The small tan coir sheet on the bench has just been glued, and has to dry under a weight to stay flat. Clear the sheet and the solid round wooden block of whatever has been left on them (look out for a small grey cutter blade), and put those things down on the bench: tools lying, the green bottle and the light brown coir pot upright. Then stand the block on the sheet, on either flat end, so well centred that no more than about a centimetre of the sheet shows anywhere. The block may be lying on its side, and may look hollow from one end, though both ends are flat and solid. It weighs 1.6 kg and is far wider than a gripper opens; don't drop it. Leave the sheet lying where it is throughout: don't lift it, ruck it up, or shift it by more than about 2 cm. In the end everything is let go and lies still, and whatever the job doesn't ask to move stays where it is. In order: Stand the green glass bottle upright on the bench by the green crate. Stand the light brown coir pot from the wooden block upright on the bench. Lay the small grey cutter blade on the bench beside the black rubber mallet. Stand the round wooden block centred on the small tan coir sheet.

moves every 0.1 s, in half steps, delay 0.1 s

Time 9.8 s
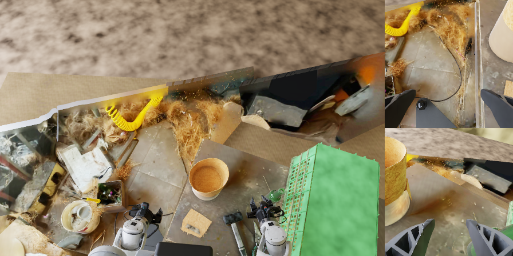C563 R578804312493562578596483522042e550747193 L455819303517581556597497475082e431741194

R365486515489446489500
R365486517487446489500
R365482521489448491500
R365482521489448491500
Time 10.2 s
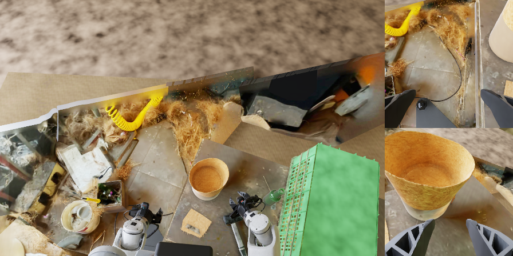C563 R551802314471571564580481557042e560747196 L455819303517581556597497475082e431741194

R367484518489448491500
R373482520491450491500
R383486519491452491500
R415488516493464493500
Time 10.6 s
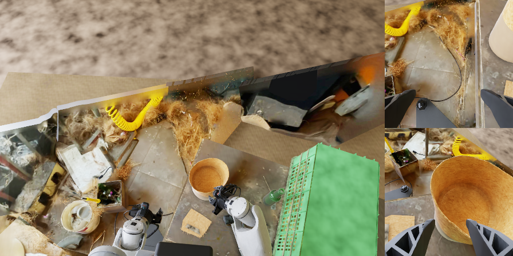C563 R525800316456578544553483583042e569751211 L455819303517581556597497475082e431741194

R445490513497476494500
R474496506498490496500
R490498503
hold
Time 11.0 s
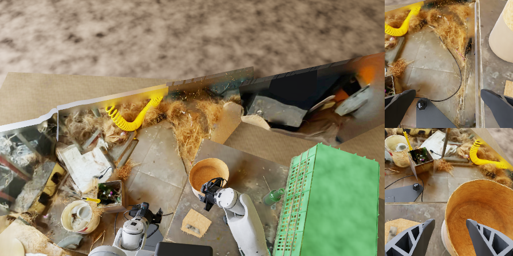C563 R516799318454581536540484590042e570752222 L455819303517581556597497475082e431741194

hold
hold
R494514503502498502500
R491530507
R485550507
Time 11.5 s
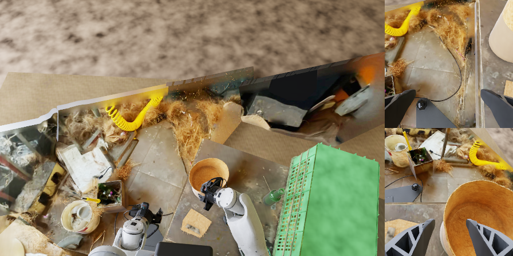C563 R515800319453581536540483590042e570752222 L455819303517581556597497475082e431741194

R481558508
R485550507
R489540507
R493528507
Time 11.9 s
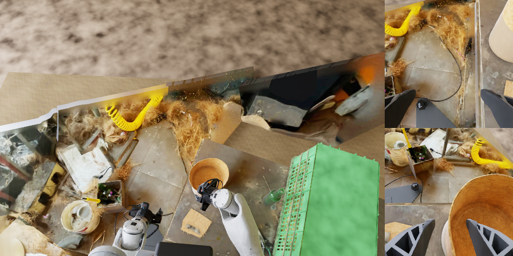C563 R512811321453581536540483590042e566754223 L455819303517581556597497475082e431741194

R494520505
R498508504
hold
R500498502502500500460
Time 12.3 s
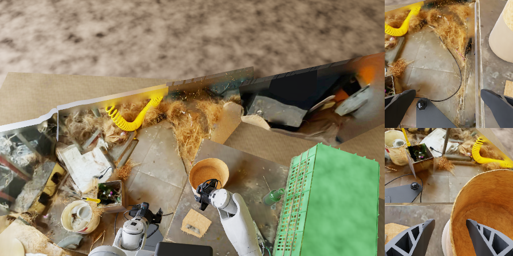C563 R511814321453581536540483590042e565754224 L455819303517581556597497475082e431741194

R500500500502500500460
R498500500500500500473
R498500498500500500493
R500500498500500500495
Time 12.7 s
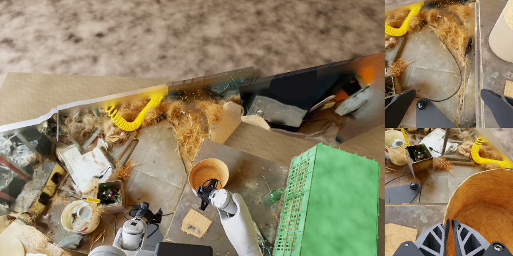C563 R511814322453580536540483590006e565754224 L455819303517581556597497475082e431741194

R500500500500500500495
R500500500500500500495
R500492500
R500484500
R500472500
R502462502
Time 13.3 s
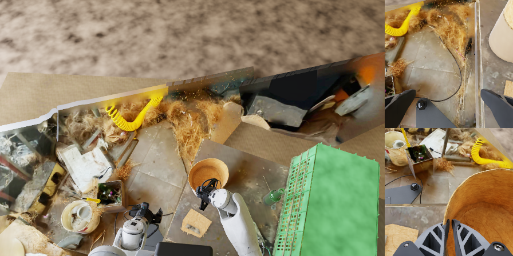C563 R511811321453581536540483590006e565754224 L455819303517581556597497475082e431741194

R502466502
R502474504
R504486504
R505492506
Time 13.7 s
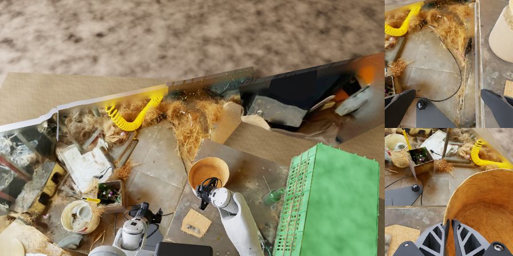C563 R511806321453580536539483590006e566754224 L455819303517581556597497475082e431741194

R504496504
R502498504
R502498504
R502498504
R502500504
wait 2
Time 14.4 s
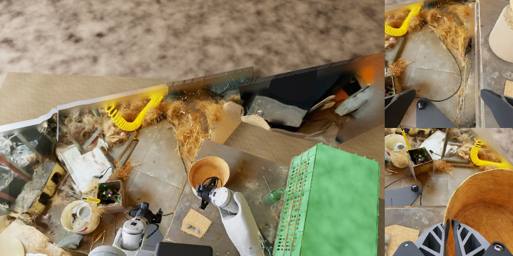C563 R511806321453580536540483590006e566754224 L455819303517581556597497475082e431741194

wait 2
R515500509500502500495
R532500515500506500495
R563500530500512500495
R584500542500518500495
R606500554500522500495
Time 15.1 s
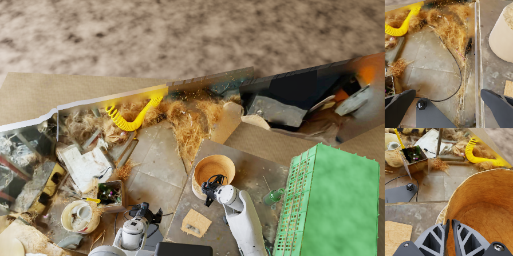C563 R520806326455580539545483588006e568753225 L455819303517581556597497475082e431741194

R608500556500522500495
R612500556500522500495
R608498556500522500495
R605506552500522500495
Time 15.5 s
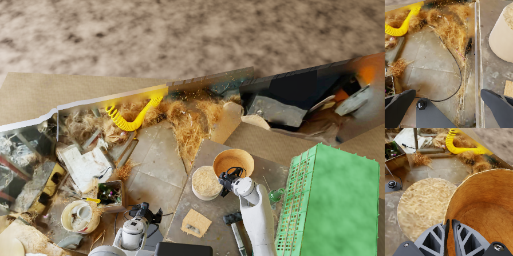C563 R541806337461580545558483580006e571752230 L455819303517581556597497475082e431741194

R599514551500522500495
R578546539498524500495
R557570531500522500495
R532598515498520502495
